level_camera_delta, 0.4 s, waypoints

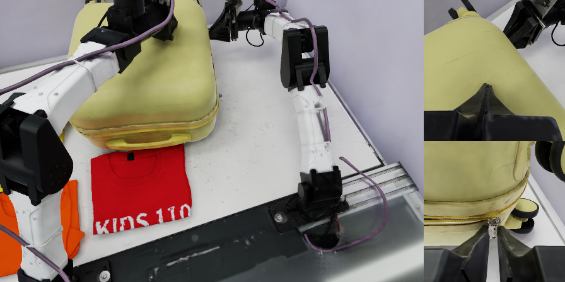R -11 612 752, -100 8 -4, -4 -8 100, 8. L -100 465 620, 42 27 87, 90 0 -43, 0. Camera 719, -1 87 49, 100 1 0

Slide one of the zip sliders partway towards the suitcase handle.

R480506538519507499492 L497515497495499502500
